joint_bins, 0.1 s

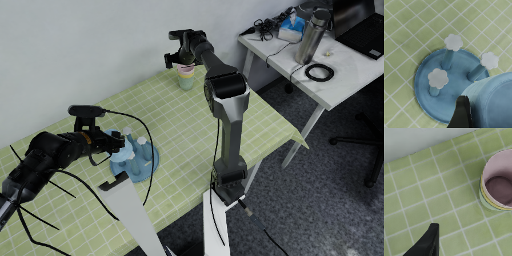R joints -19 102 -84 6 44 -1, 442 -439 200, 51 -13 -85, -35 -93 -7, 99. L joints -58 86 -80 5 47 -19, 237 -52 276, 37 -52 -77, -70 -70 13, 60. Camera -208 -3 878, 46 -34 -82, -59 -81 0

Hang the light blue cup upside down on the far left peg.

128 129 128 127 127 127 253 125 129 128 134 129 127 119
